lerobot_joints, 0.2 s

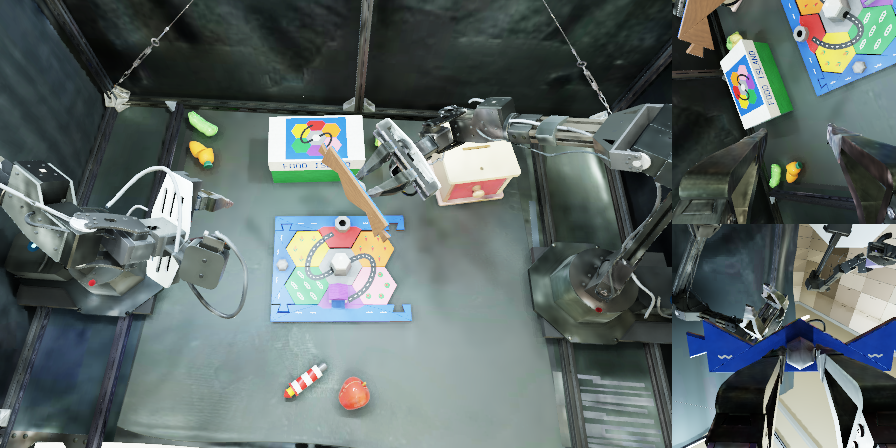R joints -39 13 25 98 78 42, 91 -13 247, -61 79 -2, -78 -61 -16, 22. L joints -32 -30 29 41 82 -10, 0 199 280, 47 -48 -74, -73 26 -63, 47. Camera -271 19 890, 41 1 -91, 5 -100 1
{"right_j1.pos": -39.5, "right_j2.pos": 13.1, "right_j3.pos": 24.7, "right_j4.pos": 97.7, "right_j5.pos": 77.9, "right_j6.pos": 42.1, "right_grip.pos": 36, "left_j1.pos": -32.2, "left_j2.pos": -30.5, "left_j3.pos": 29.0, "left_j4.pos": 40.7, "left_j5.pos": 81.7, "left_j6.pos": -9.8, "left_grip.pos": 78}

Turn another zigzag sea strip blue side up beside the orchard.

{"right_j1.pos": -40.4, "right_j2.pos": 16.0, "right_j3.pos": 21.2, "right_j4.pos": 91.4, "right_j5.pos": 81.3, "right_j6.pos": 38.6, "right_grip.pos": 0, "left_j1.pos": -32.2, "left_j2.pos": -30.5, "left_j3.pos": 29.0, "left_j4.pos": 40.7, "left_j5.pos": 81.7, "left_j6.pos": -9.8, "left_grip.pos": 80}
